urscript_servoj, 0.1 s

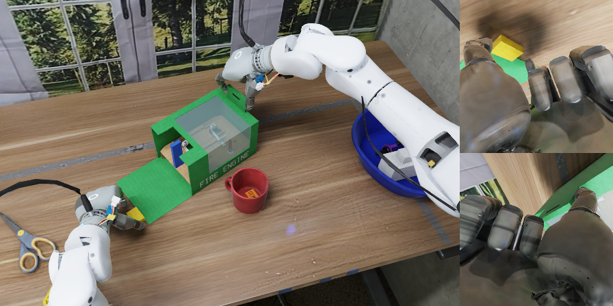R joints -3 -35 -44 -70 -53 25 37, 720 -163 156, 21 -24 -95, -90 -42 -9, 66, tips -66 -125 235, -64 -207 236, -23 -142 136, -2 -144 133, 17 -151 126. L joints 44 49 45 -117 37 44 -19, 542 163 23, 5 -12 -99, 92 40 0, 57, tips -84 130 221, -85 198 222, -45 148 126, -24 150 123, -4 157 116. Camera 39 67 852, 59 -17 -79, -28 -96 0
servoj([-0.0610, -0.6142, -0.7740, -1.2287, -0.9180, 0.4400, 0.6429]) # right
rq_move(75) # right
set_thumb([-0.066, -0.125, 0.235]) # right
set_index([-0.064, -0.207, 0.236]) # right
set_middle([-0.023, -0.142, 0.136]) # right
set_ring([-0.002, -0.144, 0.133]) # right
set_little([0.017, -0.151, 0.126]) # right
servoj([0.7700, 0.8527, 0.7781, -2.0382, 0.6417, 0.7646, -0.3392]) # left
rq_move(102) # left
set_thumb([-0.084, 0.130, 0.221]) # left
set_index([-0.085, 0.198, 0.222]) # left
set_middle([-0.045, 0.148, 0.126]) # left
set_ring([-0.024, 0.150, 0.123]) # left
set_little([-0.004, 0.157, 0.116]) # left

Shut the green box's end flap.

rq_move(195) # right
set_middle([-0.023, -0.143, 0.136]) # right
servoj([0.7716, 0.8419, 0.7860, -2.0203, 0.6428, 0.7542, -0.3252]) # left
rq_move(94) # left
